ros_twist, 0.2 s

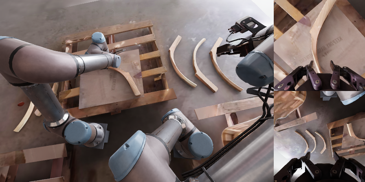R 375 -380 632, 47 -2 -88, 1 100 -2, 87. L 560 301 226, 4 6 -100, -88 48 -1, 67. Camera -15 -36 1079, 38 8 -92, 10 -99 -5

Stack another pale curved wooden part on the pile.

right_twist: {linear: {x: 0.000, y: 0.000, z: 0.000}, angular: {x: 0.00, y: 0.00, z: 0.00}}
right_gripper: {position: 0.087}
left_twist: {linear: {x: -0.063, y: 0.278, z: 0.007}, angular: {x: -0.02, y: 0.03, z: -0.49}}
left_gripper: {position: 0.067}
